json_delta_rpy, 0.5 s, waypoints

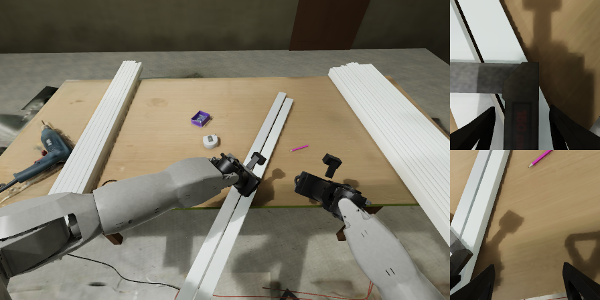R 561 -196 104, 74 11 -67, -18 -92 -34, 63. L 599 -21 35, 33 -41 -85, -76 -64 1, 49. Base. Camera 157 62 714, 67 1 -75, 0 -100 -1

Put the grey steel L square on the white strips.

{"right": {"position": {"x": 0.1, "y": -0.2, "z": -0.1}, "rotation": {"roll": -0.1, "pitch": 0.1, "yaw": -0.1}, "grip": 0.70}, "left": {"position": {"x": 7.3, "y": -1.9, "z": 8.9}, "rotation": {"roll": -0.7, "pitch": -0.9, "yaw": 0.4}, "grip": 0.56}}
